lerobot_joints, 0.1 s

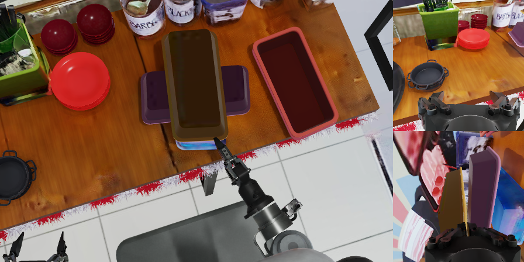R joints 72 -76 -159 122 93 4 -16, 380 -119 134, 97 25 0, 0 -1 -100, 6. L joints 117 -68 -71 -137 -24 33 31, 296 319 129, 78 -24 -58, -29 -96 0, 89. Camera 134 9 1248, 24 -8 -97, -31 -95 0
{"right_j1.pos": 72.1, "right_j2.pos": -75.8, "right_j3.pos": -158.6, "right_j4.pos": 122.2, "right_j5.pos": 93.4, "right_j6.pos": 3.6, "right_j7.pos": -16.3, "right_grip.pos": 7, "left_j1.pos": 117.3, "left_j2.pos": -68.0, "left_j3.pos": -71.1, "left_j4.pos": -137.2, "left_j5.pos": -24.5, "left_j6.pos": 33.2, "left_j7.pos": 30.8, "left_grip.pos": 100}

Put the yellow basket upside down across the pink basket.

{"right_j1.pos": 72.6, "right_j2.pos": -76.7, "right_j3.pos": -158.7, "right_j4.pos": 121.5, "right_j5.pos": 93.4, "right_j6.pos": 3.6, "right_j7.pos": -16.3, "right_grip.pos": 0, "left_j1.pos": 117.3, "left_j2.pos": -68.0, "left_j3.pos": -71.1, "left_j4.pos": -137.2, "left_j5.pos": -24.5, "left_j6.pos": 33.2, "left_j7.pos": 30.8, "left_grip.pos": 100}
